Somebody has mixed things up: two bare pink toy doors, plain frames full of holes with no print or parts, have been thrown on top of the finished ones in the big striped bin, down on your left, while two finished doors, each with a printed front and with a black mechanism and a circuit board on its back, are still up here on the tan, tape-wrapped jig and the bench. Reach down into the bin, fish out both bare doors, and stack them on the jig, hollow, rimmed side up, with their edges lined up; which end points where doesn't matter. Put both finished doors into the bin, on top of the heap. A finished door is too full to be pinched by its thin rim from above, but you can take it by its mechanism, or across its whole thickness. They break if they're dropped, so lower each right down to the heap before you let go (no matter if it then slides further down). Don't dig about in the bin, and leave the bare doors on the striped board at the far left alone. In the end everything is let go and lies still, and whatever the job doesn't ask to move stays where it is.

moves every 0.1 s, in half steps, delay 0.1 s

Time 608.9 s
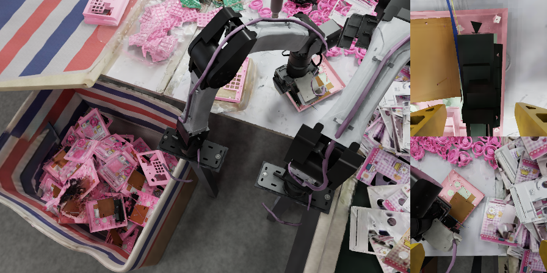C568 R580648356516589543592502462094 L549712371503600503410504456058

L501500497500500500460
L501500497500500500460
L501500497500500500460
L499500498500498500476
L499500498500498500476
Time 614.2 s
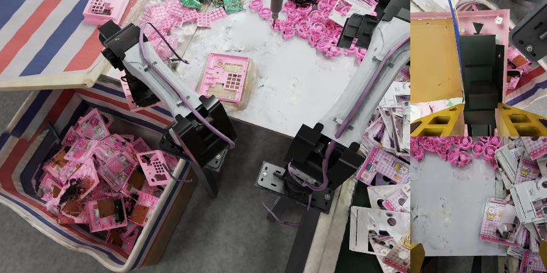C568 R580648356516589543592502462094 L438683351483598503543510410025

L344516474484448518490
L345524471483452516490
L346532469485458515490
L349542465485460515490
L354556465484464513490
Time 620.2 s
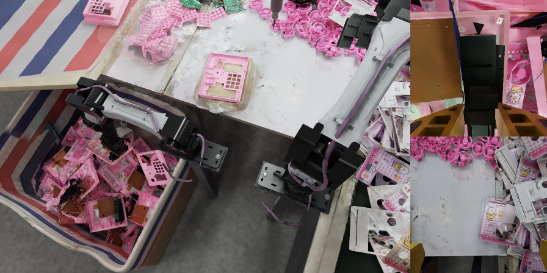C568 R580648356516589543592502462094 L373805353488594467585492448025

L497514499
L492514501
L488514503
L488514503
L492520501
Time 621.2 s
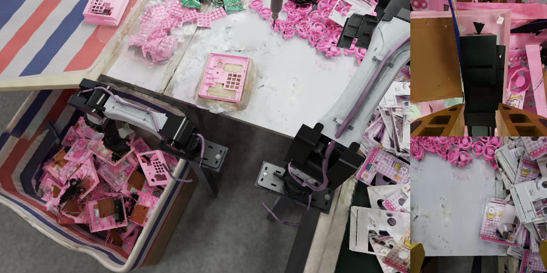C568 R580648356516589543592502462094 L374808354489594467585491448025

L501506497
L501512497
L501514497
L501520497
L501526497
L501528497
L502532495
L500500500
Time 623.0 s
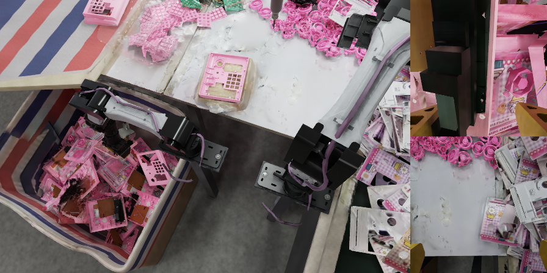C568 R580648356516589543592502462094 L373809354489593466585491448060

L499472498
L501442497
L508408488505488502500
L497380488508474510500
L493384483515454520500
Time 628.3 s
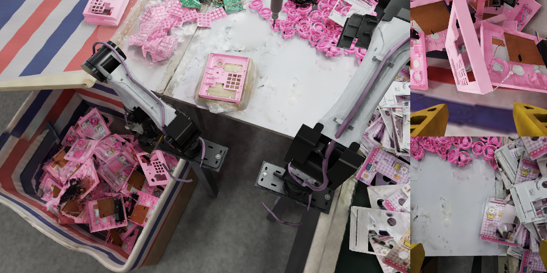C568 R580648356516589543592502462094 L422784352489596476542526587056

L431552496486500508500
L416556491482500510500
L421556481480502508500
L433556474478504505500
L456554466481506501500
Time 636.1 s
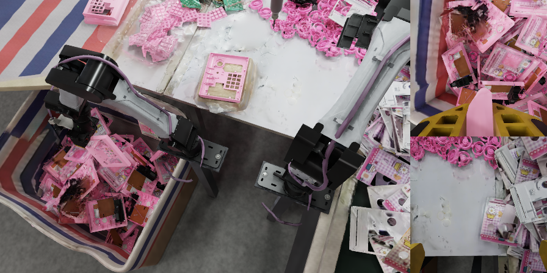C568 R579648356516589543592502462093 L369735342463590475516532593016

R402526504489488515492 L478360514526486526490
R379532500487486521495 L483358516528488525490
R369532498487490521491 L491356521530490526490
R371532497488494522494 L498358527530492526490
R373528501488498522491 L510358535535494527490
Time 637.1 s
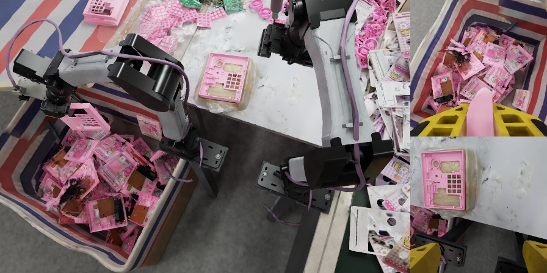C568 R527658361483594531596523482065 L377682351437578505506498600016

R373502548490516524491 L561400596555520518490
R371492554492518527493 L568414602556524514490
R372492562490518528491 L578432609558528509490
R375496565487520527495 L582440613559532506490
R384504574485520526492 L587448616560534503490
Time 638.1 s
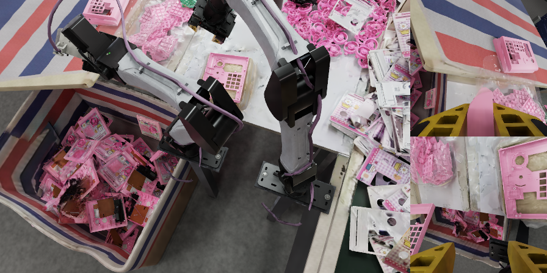C568 R484663389463591520583542462042 L414664385451551570541442571016

R471528551487512510500 L602454583570542501490
R484526539488510507500 L599450572569540499490
R494524528489508505500 L589450552565536501490
R499520529491508504500 L582448542564532502490
R501516517493506503500 L568448528558526504490
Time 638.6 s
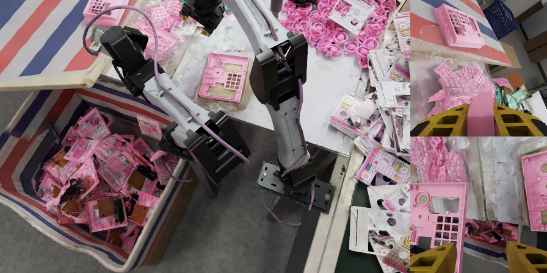C568 R479667398460590518578544456040 L435667395472529591549422540016

R501514508492504501500 L558448519554522504490
R503510501494502500500 L542444513548518506490
R503508501 L534444510542516507490
R503510501 L524444510534512508490
R503510501 L517444510527508508490
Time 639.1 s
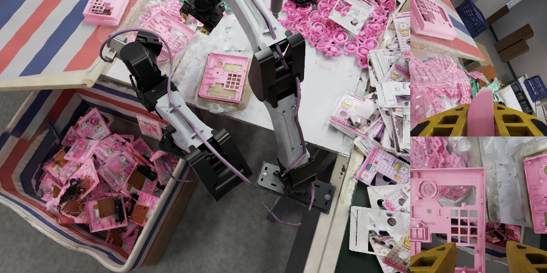C568 R479668398459590518578544455040 L443668396481513597550416521016

R503510503 L511448511523506508490
R503510503 L508454508518506508490
R503510503 L505458507518504506490
R503512503 L505460507516504506490
R503512503 L505462507516504506490
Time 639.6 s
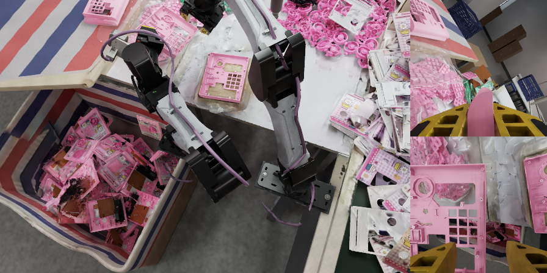C568 R479668398459590518578544455040 L444666396482510598550416518016

R503510501 L505462507516504506490
R503508501 L505462507516504506490
R503506501 L505462507516504506490
R503506501 L505462507516504506490
R503506501 L504462505516504508490
R503506501 L504462505516504506490
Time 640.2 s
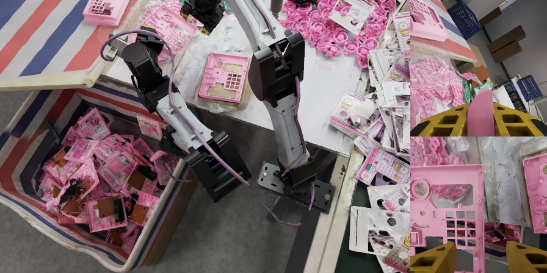C568 R479668398460590517578544454040 L444665397482508598551416517016

R503506501 L504468505514504507490
R503506501 L503474503511502506490
R502504499 L503476503509502505490
R503504501 L503480503509502505490
R502504499 L503480503509502505490
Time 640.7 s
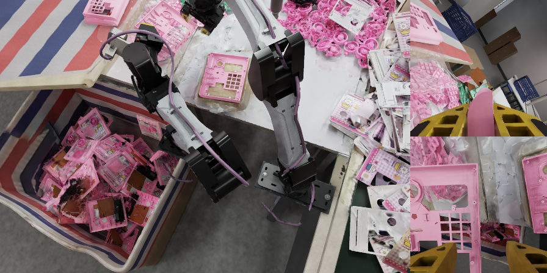C568 R479668398460590517578543454040 L444663397482506598552416514016

R502504499 L503480503509502505490
R502504499 L503480503509502505490
R502504499 L503480501508502503490
R503504501 L503480501509502505490
R503504501 L503484501506502504490
R502504499 L501486502506502504490
R500504500 L501486502
R500504500 L501486502506500504490
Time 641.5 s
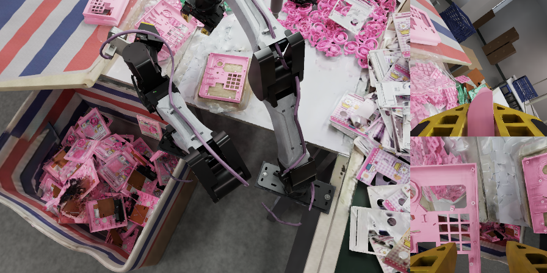C568 R479668398460590517578543454040 L444663397483504598553416513016

R500504500 L501488502
R502504499 L501488502
R500504500 L500488500
R500504500 L498488501
R502504499 L498490501
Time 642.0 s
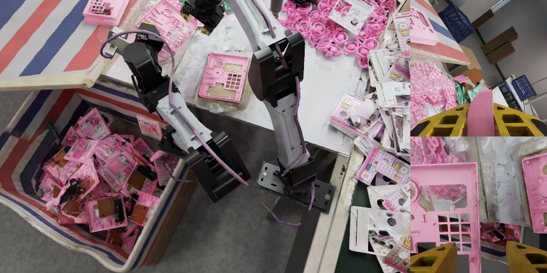C568 R479668398460590517577543454040 L445663397484504599553416512016

R500504500 L496490502
R497508499 L498488501
R493514499 L498488501
R493514499 L498488501
R488518498 L498488501
R487516499501498502500 L498488501
R489514500 L498490501
R487512499 L497492499
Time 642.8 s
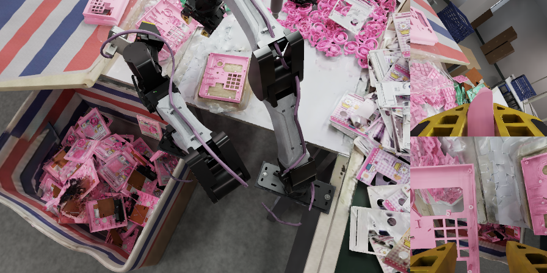C568 R479672399460590515577542452040 L445662397484504599553416512016

R483504496 L497492499
R483502496 L497492499
R482502492 L496492502
R480500493 L496494502
R484498492 L496492500
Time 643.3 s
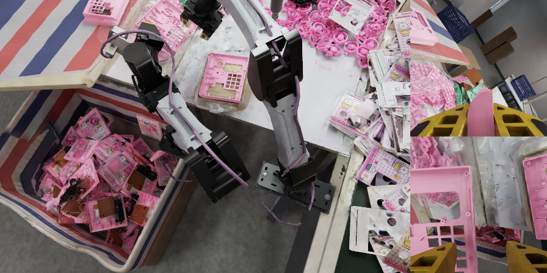C568 R477675399460590515577542452040 L445662397484503599553416511016

R482496494 L497492499
R482498494 L497492499
R484498494 L497494499
R486502493 L496494500
R485502495 L496494500
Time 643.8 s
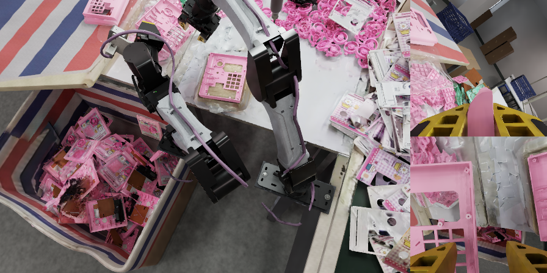C568 R475677399460590515577542453040 L445662397484503599553416511016

R488502496 L496494502
R486502497 L498494501
R486504497 L497492499
R487504499 L497492499
R487506499 L497494499
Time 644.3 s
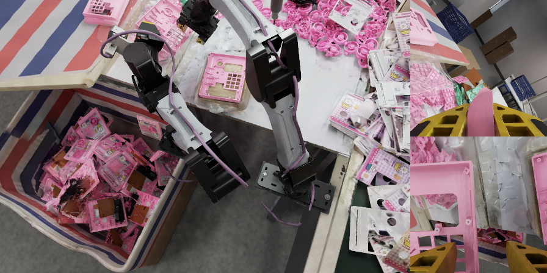C568 R474679399459590515577543453040 L445662397484503599553416511016

R487506499 L496494502
R488510496 L496494502
R486512497 L496494500
R487512499 L497492499
R487510499 L497492499
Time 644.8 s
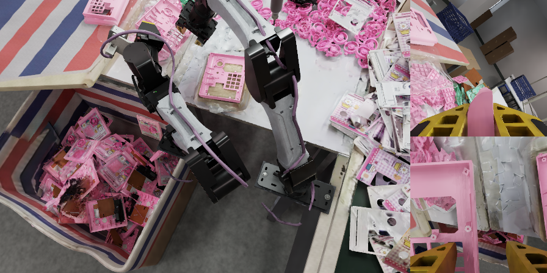C568 R473681400459590515577543453040 L445662397484503599553416511016

R487514499 L497494499
R487518499 L496494500
R487518499 L496492502
R486522497 L498490501
R484526498 L498488501
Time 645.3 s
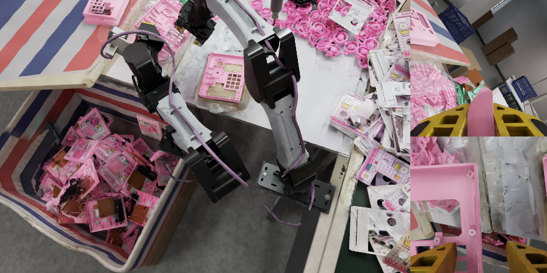C568 R472682401458589517576545453040 L444662397483504598553416512016

R486528497 L500488500
R500500500500500500500 L501486502
R500500500 L503486501
L503486501
L503486501
R497502497500500500460 L503486501
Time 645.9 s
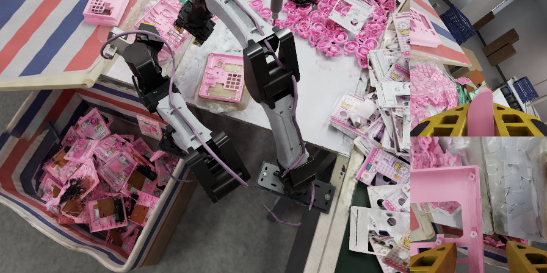C568 R471682401457589517576546453040 L444663397482504598553416513016

R497502497500500500460 L503488501
R499502498499500498484 L503486501
L503488501
L503488501
L501488502
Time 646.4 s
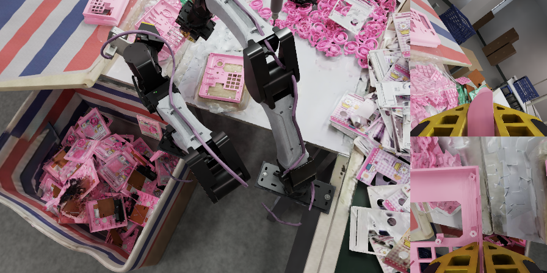C568 R471682401458589517577545454002 L444663397482504598554417513016

L500488500
L500486500
L500488500
L500488500
L500488500
L500488500
L500488500
L500488500
L501490502
L501490502
L500488500
L500488500
L500488500
L498490501
L500488500
L500488500
L501488502
L501490502
L500488500
L500488500
L500488500
L500488500
L500488500
L500488500
L498490501
L498490501504502498540
L501488502504502498540
L503490501502502499530
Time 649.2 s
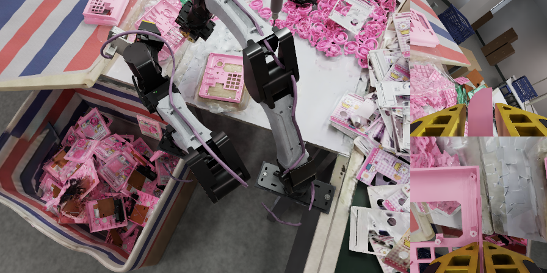C568 R471683402458589517574545450002 L445662397484502599554416511054

R504494494504492498499 L500496500
R505490491506490498499
R505490491504490498499
R505492491504490498499
R507492491503490497499 L504498472
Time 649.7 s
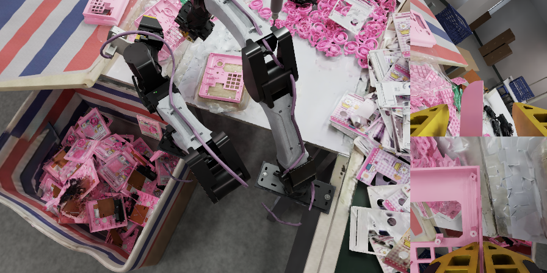C568 R470683402458589518573545449002 L445661397484502599553416510054

R507492491503490497499 L509496442
R507492491503490497499 L495482437495498498500
R507492491503490497499 L484480450485498491500
R507492491503490497499 L468490491477502481500
R507492491503492497499 L461490516476502480500
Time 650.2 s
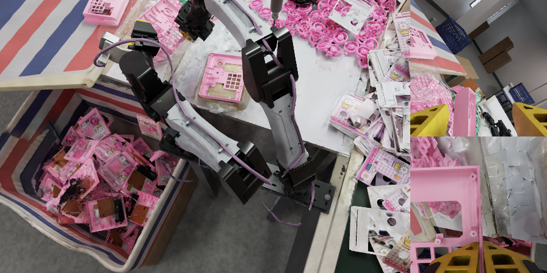C568 R470684402458589518574545451002 L441652387477499597554416512054

R528494480509488485499 L467502525480504482500
R550496469515484474499 L472506520484502487500
R585502450519480457499 L487506510491502495500
R610496441526476448499 L493504503
R623496441527476445499 L497506499
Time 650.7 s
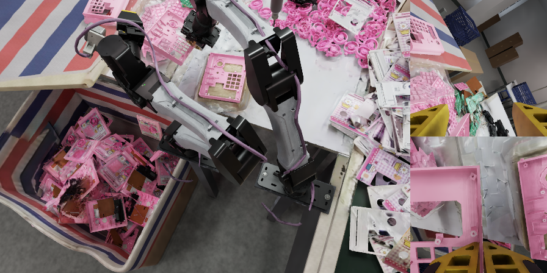C568 R480688394471594516586533460002 L436651391479508597546413517054

R625504446525478446499 L497504499
R618516462522482450499 L497504499
R612526473521484450499 L497504499
R597532488519488457499 L497504499
R585534495518492464499 L497504499
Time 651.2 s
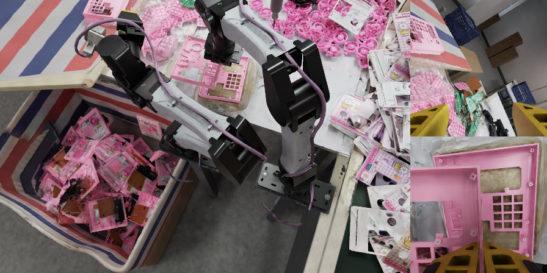C568 R500694381497598520597508475002 L436651391480508598546413517054

R565532505518496475499 L497504499
R550530510516498482499 L497504499
R532520515515500489499 L498504501
R521512515514502492499
R518500516513504495499
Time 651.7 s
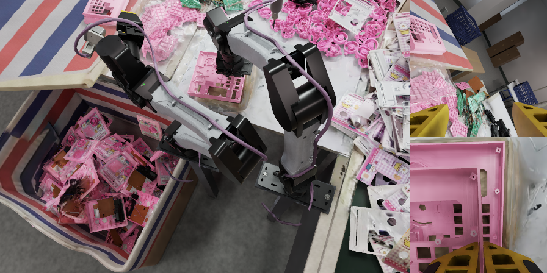C568 R506703380506597524598499479002 L436652391479510597547414518054

R518494512509504496499
R518492508507504495499
R519492503505504496499
R519494503505504496499
R519492503505504496499
R520494502505504496499
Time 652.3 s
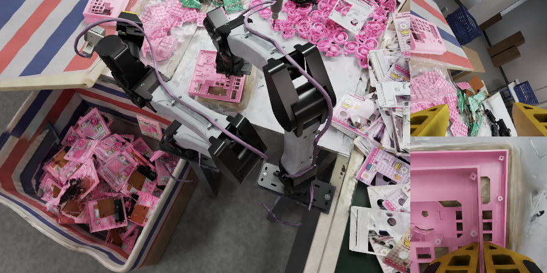C568 R506703382505596526598500479002 L436652391479510597547414519054

R520494500504504494499
R520494500504504494499
R520494500504504494499
R520494500504504494499
R520494500504504494499
R520492500504504494499
R520494500504504494499
R518494501503504497499
R517494499
R515492500
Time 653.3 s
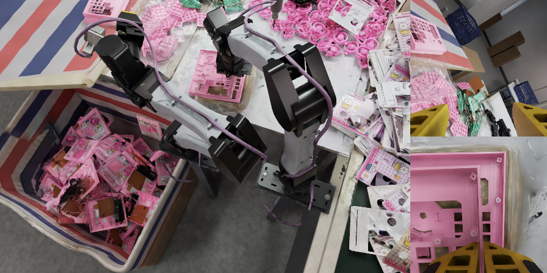C568 R507703382506596527598499479002 L436652391479510597547414519054

R515492500
R513492499
R513492499
R513492499
R513492499
R513492499
R513492499
R509494501
R506498500
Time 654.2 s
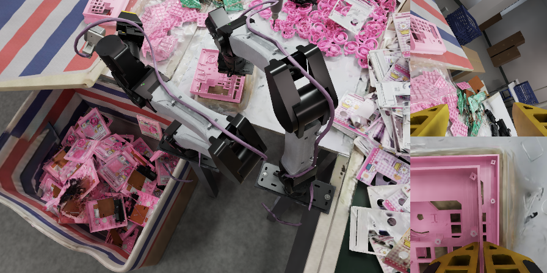C568 R508702382507596528598499478002 L436652391479510597547414519055

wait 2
R507502501
R512504504
R510504504
R511504506
R510504509
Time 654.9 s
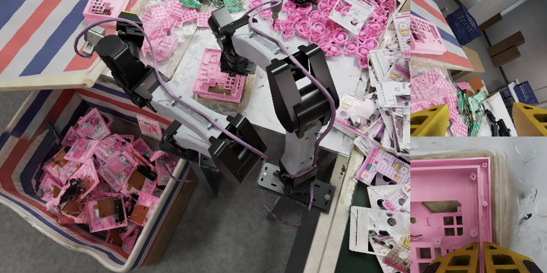C568 R510702382508596527597498477002 L436652391479510597547414519055

R509504507
R510506509
R508506510503500501499
R506506508
R508506508
